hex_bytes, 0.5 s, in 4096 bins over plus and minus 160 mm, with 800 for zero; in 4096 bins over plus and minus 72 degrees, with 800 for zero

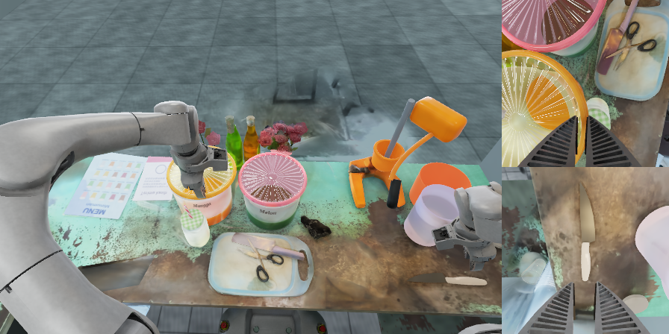R 624 886 389, 41 91 -2, 6 0 100, 30. L -173 776 574, -1 99 15, 9 15 -99, 12. Camera 1036, -2 75 66, 100 3 0

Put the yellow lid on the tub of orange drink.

800800800800800800C177E97E281A800800800FFF
